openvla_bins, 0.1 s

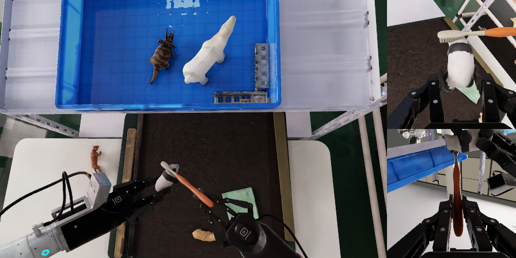R 15 147 536, -77 -62 14, -63 75 -17, 13. L -79 142 621, 80 -34 50, 61 45 -66, 41. Camera 895, -10 -23 -97

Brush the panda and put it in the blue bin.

133 130 124 128 128 128 0 128 128 128 128 128 128 0
